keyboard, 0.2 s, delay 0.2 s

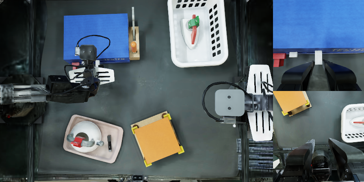R 224 519 -4, -25 97 0, -1 0 100, 30. L -153 792 122, 2 87 50, 100 -3 2, 15. Camera 857, -1 100 4, 100 1 0

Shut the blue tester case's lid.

L> d1 x7
